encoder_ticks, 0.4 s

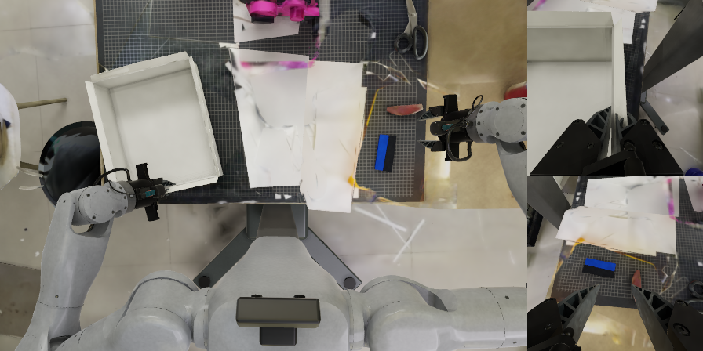R joints 9 -4 -25 -96 24 -1 73, 323 -341 133, -2 41 -91, 100 6 0, 45. L joints 157 -35 -132 -126 -6 13 -66, 179 280 67, 9 -47 -88, -98 -22 1, 3. Camera 287 4 1049, -8 3 -100, 0 -100 -3
2145,2005,1769,954,2322,2035,2878,45,3835,1654,550,610,1981,2191,1294,3

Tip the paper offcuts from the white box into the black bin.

2145,2005,1769,954,2321,2035,2878,45,3834,1652,550,611,1983,2185,1296,43
